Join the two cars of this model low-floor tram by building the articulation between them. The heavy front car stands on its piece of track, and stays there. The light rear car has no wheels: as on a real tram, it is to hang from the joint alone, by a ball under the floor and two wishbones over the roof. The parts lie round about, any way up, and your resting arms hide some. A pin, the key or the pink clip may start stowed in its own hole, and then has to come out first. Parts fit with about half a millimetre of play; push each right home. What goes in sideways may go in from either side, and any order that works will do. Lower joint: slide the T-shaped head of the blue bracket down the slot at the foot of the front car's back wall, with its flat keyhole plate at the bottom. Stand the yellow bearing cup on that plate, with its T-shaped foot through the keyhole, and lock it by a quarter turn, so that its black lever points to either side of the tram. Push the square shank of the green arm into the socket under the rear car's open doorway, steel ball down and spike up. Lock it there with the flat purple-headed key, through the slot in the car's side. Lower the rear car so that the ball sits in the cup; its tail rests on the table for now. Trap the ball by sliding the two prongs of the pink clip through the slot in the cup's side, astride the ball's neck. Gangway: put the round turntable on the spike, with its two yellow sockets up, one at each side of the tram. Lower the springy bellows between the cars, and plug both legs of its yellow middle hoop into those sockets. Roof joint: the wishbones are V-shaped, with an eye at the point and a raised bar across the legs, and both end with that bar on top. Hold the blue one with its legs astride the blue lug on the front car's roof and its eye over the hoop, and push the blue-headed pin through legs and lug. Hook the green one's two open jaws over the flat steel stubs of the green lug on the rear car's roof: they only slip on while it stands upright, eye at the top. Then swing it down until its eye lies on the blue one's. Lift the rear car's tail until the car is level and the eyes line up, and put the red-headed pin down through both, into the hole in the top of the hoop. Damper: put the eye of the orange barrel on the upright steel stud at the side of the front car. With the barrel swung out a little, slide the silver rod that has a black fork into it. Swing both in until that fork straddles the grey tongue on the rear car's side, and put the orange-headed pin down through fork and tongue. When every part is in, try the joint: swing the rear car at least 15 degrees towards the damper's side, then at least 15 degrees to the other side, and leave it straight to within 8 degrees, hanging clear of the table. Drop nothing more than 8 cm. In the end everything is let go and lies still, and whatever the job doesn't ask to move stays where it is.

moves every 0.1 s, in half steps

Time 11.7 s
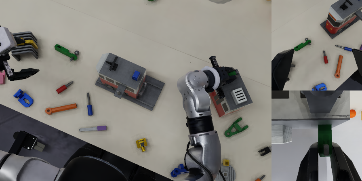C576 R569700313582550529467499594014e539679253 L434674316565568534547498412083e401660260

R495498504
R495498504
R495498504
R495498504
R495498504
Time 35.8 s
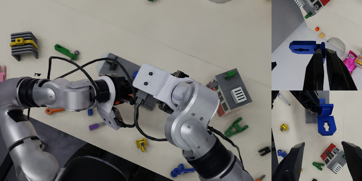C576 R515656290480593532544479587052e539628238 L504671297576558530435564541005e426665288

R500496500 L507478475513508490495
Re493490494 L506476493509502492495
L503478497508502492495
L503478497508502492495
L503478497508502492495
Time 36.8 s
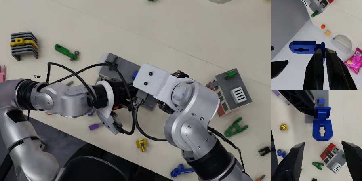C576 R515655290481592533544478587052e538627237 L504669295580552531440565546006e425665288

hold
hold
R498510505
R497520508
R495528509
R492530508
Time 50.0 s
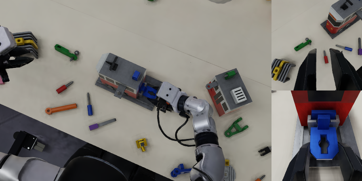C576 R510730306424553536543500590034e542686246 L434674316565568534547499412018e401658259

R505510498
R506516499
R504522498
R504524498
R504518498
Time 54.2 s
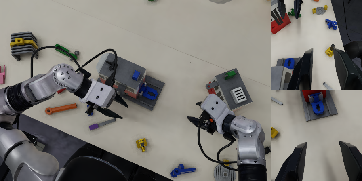C576 R541706287438568540562511577045e558664224 L493689281574552458449504414028e418673281

R563372448471536480500 L555574456539562533500
R570382441473542475500 L550572459541562534500
R569394428485544476500 L539570463545558537500
R576404419493546475500 L530568465547556538500
R558418413514538487500 L516562471547546538500
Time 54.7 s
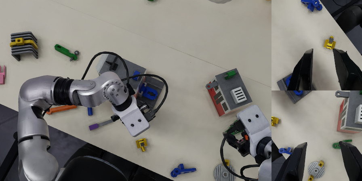C576 R560682270470584546589507546045e556649209 L503703272537581454415510449028e440672292

R545426414530530493500 L508558473547540536500
R521440428540518506500 L497548477541530534500
R500450450544504511500 L492540477537526530500
R489472481531496510500 L492540482527516521500
R486482502519492505500 L495542485516510512500e531488497
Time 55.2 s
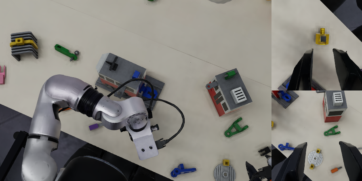C576 R567674253479573565596501529045e545645190 L502713267510595472405500468028e454668292

R483488516510490502500 L499528494509506505500e516490497
R486486513509490500500 L499510494505504502500
R488486512509490500500 L504500494
R489486514509492500500 L505496496
R491488510507494501500 L505496496
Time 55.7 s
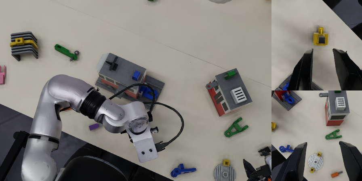C576 R566673255477571567595501532045e545645190 L502716267508596474405499468028e456667292

R494492507 L505496496
R497494503 L503498497
R499496503
hold
hold
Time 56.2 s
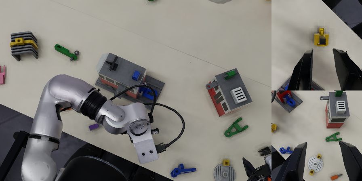C576 R566672256476569568594500534045e546645191 L502715266508596475405500470028e456667292

hold
hold
L501510497
L502520495
L501528493
L502532495
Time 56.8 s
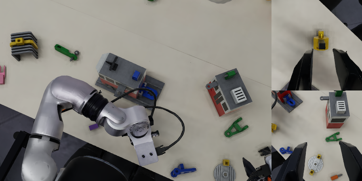C576 R566672256476569568594500534045e546645191 L503718265507596474404499471028e457668292

L502522499
L503520501
L503518501
L501520497
L501518497
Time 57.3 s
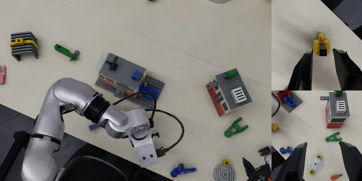C576 R566672256476569568594500534045e546645191 L503722264507596474405499470028e458671291

L501518497
L502520499
L502516499
L501510502
L500504500
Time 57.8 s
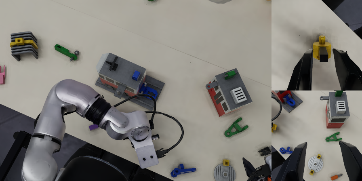C576 R566672256476569568594500534045e546645191 L503725263508596475405500470028e458672291

hold
hold
L500502500500500500472
L500502500500500500472
L500502500500500500486
L500502500500500500491
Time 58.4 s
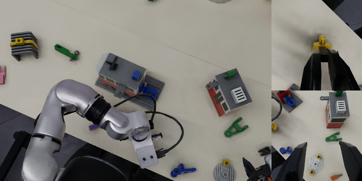C576 R566672256476569568594500534045e546645191 L503725263508596475405500470010e458672291

L500502500500500500491
L500500500500500500491
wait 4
L500482500
L500462500
L497446499494500492491
L497442499486498482491
R487498510498488496500 L495438502474496466491
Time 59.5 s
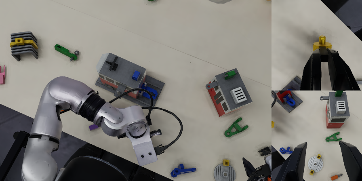C576 R565672256475569568594500535045e546645191 L503718265514595471406504467010e453671292

R475496522497474493500 L496432500466496452491
R461492537496456486500 L499424507461492441491
R454490544499446483500 L506414513457490432491
R445490548510436483500 L509410520455488428491
R441492550520432485500 L508410529457484427491
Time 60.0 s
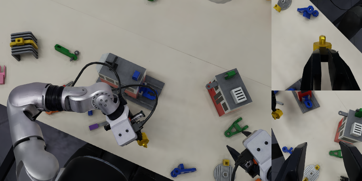C576 R556671264459571557578495563045e551646199 L501707267550571450416525453010e431677288

R438494549533432490500 L509410535458478429491
R437498545542434497500 L510408542458474429491
R440502537550446509500 L509408544456470430491e472544460
R438500534556452517500 L508410547457468432491e483550462
R444498527561466524500 L506408548458466433491
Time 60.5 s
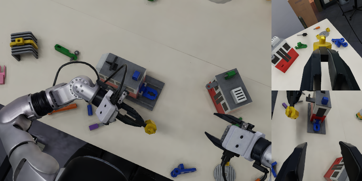C576 R541673274431552550540470586045e556650207 L503691276586513451450538422010e421687278

R445496524563474529500 L505410550458462435491
R450496520564486537500 L501412548457460438491
R449494518567492543500 L501414548456458441491
R454490516566504545500 L500416544458458444491
R457488512563510544500 L501416537460460443491
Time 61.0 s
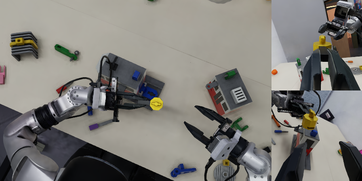C576 R530675280420503560549447569045e559660212 L505675287592463486493520402010e422697270

R464490507552512538500 L500424530465464450491
R467490504546514534500 L498432525470468456491
R469490505539516533500 L498446514477474467491
R469488505536518532500 L499454507480478469491e533528477
R468486507534520533500 L499470498489490481491e523518483
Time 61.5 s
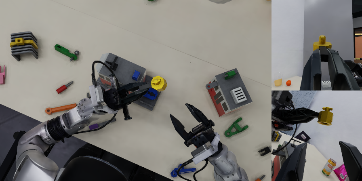C576 R524676283435462566574448543045e558675217 L505664294577439518520497402010e429705265

R467484510532520532500 L500482491497498493491
R468482512526520530500 L499490492
R470478511524520529500 L500490489
R470474516517514519500e476546504 L498492490
R469468520511508510500e483528512 L498492490
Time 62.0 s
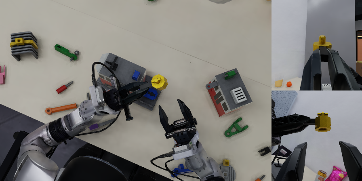C576 R518673287456440567589461523045e552689218 L505663294577439519521495402010e430706264

R480472513507502501500 L498494490
R486484502 L499496494
R489490494
R490490493
R490492493
R490492493
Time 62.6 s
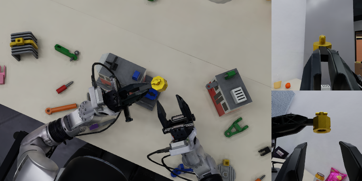C576 R517671288457439567589460521045e551690219 L505662293576438518520496402010e430705264

R490492493
R493494494
R497498497
hold
hold
R497494508
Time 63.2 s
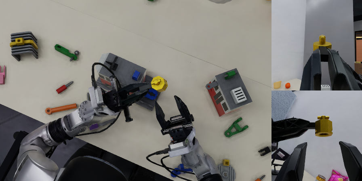C576 R516670288456438565589460522045e551690219 L505662293576438518520496402010e430705264

R496486515
R494482520498502501500
R495482524497504503500
R493482523
R493482523
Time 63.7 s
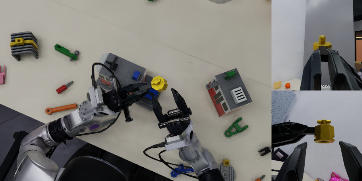C576 R514667291456439565589459521045e552689222 L505662293576438518520496402010e430705264

R494482520
R492482521
R496490515
R500496509
R502500504
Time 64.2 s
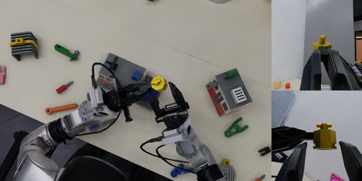C576 R512664294457439566589459521045e552688225 L505662293576438518520496402010e430705264

R503498503
hold
hold
hold
R501498502499500503460
R500498500501500502460
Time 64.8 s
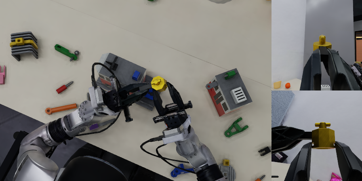C576 R513664295457439567589460521031e552689225 L505662293576438518520496402010e430705264

R500500500500500500469
R500498500500500500470
R499500498500500500470
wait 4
L500500500500500500514
L501500502500500500514
L501500502500500500511
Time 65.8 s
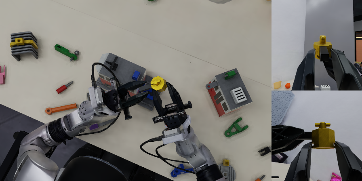C576 R513664294458439567590461521031e552689225 L505662293576438518520496402022e430705264

hold
L488510499
L479520496
L467526495
L466524493
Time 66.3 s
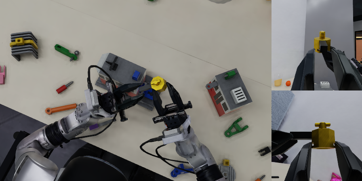C576 R513664294458439566590461521031e552689225 L501665292576438519520495402022e426705261

L467524495499500503500
L468522497499500507500
L465520500496504521500
L464516503495508533500
L451520517490510548500
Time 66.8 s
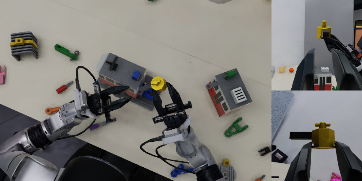C576 R513664294458439567590461521031e552689225 L494672292586452518519496402022e415697258

L437526530488510558500
L415528550487506565500
L400522566490502568500
R498508505498500486490 L393510575492496562500
R495516509497500473490 L394496577496494556500
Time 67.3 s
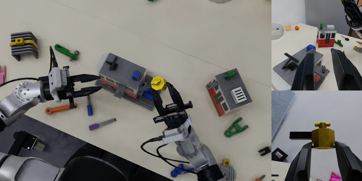C576 R513665295455441567588457521031e552687224 L474682302598505516517494402022e401668259

R490528513492500453490 L389480580497488554500
R489540514489500441490 L382472585498486555500
R490550517486502429490 L372462582495476559500
R493556518486502423490 L366458578494470562500
R495560519485504421490 L370454557490462557500
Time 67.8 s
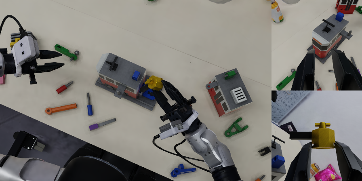C576 R512672297436469570562425524031e556679224 L452680315586544524528497404022e401658259

R496560517487504421490 L379450542489460551500
R500562515487504421490 L410462505487466536500
R504562514486504419490 L438476477489476525500
R506564515486504419490 L465486476494486511500
R508564514489504420490e500486511 L484492489498492505500
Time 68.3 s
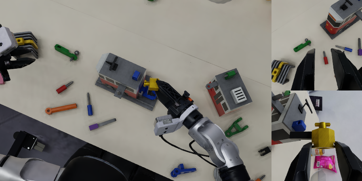C576 R512686300434523572503406533031e558669225 L435674316565568534547498412022e401656258

R510566513489506420490e498492516 L494492501
R513560514491506419490 L495494502
R513554514492504416490 L495494502
R511562510492504416490 L495494504
R513562510492506416490 L497496503
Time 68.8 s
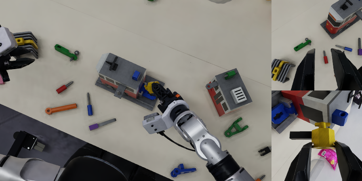C576 R513697302457559569454420539031e557667230 L434674316565568534548499412022e401656258

R513560510494506417490 L499498503
R513556510494506417490
R513556510496504417490
R510548509498504422490
R513544510499504428490
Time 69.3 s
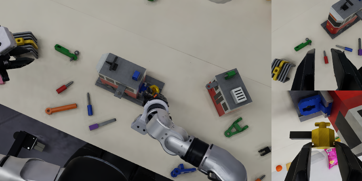C576 R512710303499576565417463542031e550669245 L434674316565568534548499412022e401656258

R513534510501504438490
R511528510503504446490e454518540
R510520509504504459490
R505514511504502470490
R504520509503504481490
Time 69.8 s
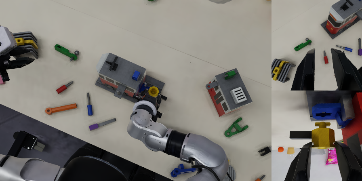C576 R512718304527572564410496543031e541673254 L434674316565568534548499412022e401656258

R496524511504502489490
R500516509505502496490
R501504508
R501496506
R501496506
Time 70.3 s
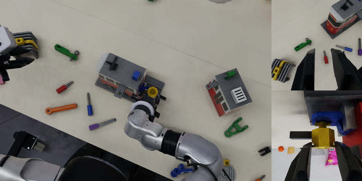C576 R511721304529571564410498543031e539675255 L434674316565568534548499412022e401656258

R500496504
R500496504
R499496503
R501496502
R501496502
